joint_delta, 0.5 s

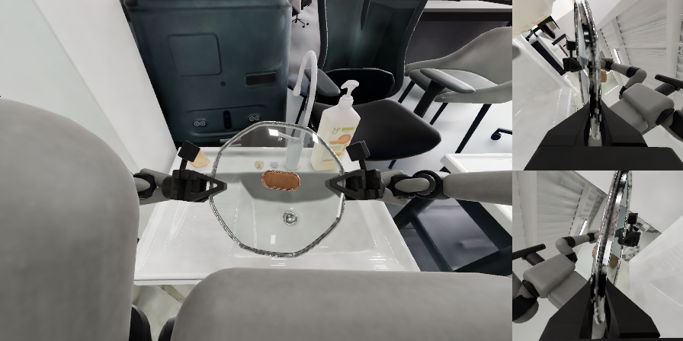R joints -58 63 -88 -92 95 9 -95, 348 -104 168, -22 91 34, 48 40 -78, 11. L joints -52 74 -80 -98 90 12 -91, 340 143 161, -14 -96 24, -51 28 82, 12. Torso joints 560. Base. Camera 65 58 500, 69 2 -72, 2 -100 0

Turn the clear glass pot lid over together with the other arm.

R533502532488568712529489 L531496543518552724510488 B500500500
